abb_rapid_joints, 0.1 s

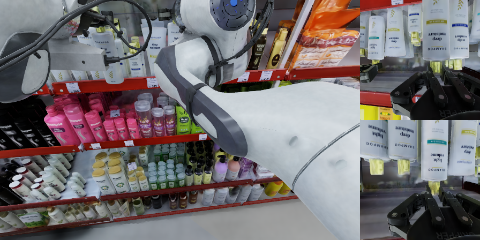R joints -6 -31 19 -122 -2 168 10, 564 -109 847, 96 12 -25, -12 99 0, 21. L joints -19 -38 -2 -124 21 154 -25, 496 96 851, 92 -18 -34, 19 98 0, 21. Camera -47 -44 982, 74 -9 -67, -12 -99 0
T_ROB_R: MoveAbsJ [-6.4,-30.9,19.3,-122.3,-1.5,168.3,10.5], vmax, fine, tool0;
T_ROB_R: g_MoveTo 20.8;
T_ROB_L: MoveAbsJ [-18.6,-37.8,-2.4,-123.7,21.1,154.2,-24.8], vmax, fine, tool0;
T_ROB_L: g_MoveTo 21.0;

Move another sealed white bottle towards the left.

T_ROB_R: MoveAbsJ [-7.3,-30.9,20.3,-125.0,-2.0,171.2,11.2], vmax, fine, tool0;
T_ROB_R: g_MoveTo 0.2;
T_ROB_L: g_MoveTo 0.2;
